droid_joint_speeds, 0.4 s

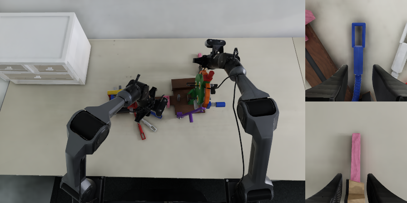R joints 8 131 -98 18 30 -5, 557 -190 64, 51 21 -84, 4 -97 -22, 28. L joints -32 119 -77 -9 48 91, 325 64 35, 0 -13 -99, -90 42 -6, 27. Camera -11 4 989, 37 5 -93, 2 -100 -4

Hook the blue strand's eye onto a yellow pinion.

[0.00, 0.00, 0.00, 0.00, 0.00, 0.00, 0.71, -0.01, 0.05, 0.02, -0.01, -0.07, 0.01, 0.72]
